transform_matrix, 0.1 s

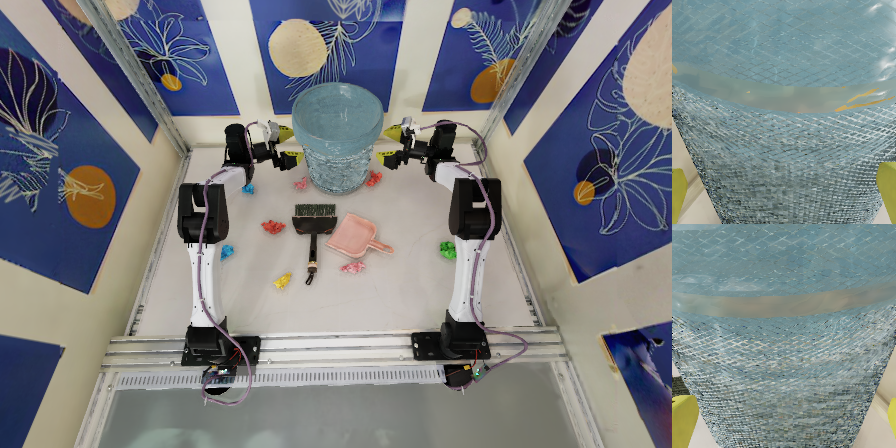R 576 -162 180, 32 95 -5, 95 -32 -2, 96. L 587 112 178, 31 -95 -4, -95 -31 2, 97. Camera -108 -5 846, 51 0 -86, -2 -100 -1
right matrix: 0.038 0.948 0.316 0.576 0.039 -0.317 0.948 -0.162 0.999 -0.023 -0.049 0.180; gripper: 0.096
left matrix: 0.027 -0.952 0.306 0.587 -0.032 -0.306 -0.951 0.112 0.999 0.016 -0.039 0.178; gripper: 0.097

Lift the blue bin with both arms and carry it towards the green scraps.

right matrix: 0.027 0.950 0.311 0.576 0.039 -0.312 0.949 -0.162 0.999 -0.014 -0.045 0.181; gripper: 0.097
left matrix: 0.045 -0.953 0.298 0.587 -0.033 -0.300 -0.953 0.112 0.998 0.034 -0.045 0.174
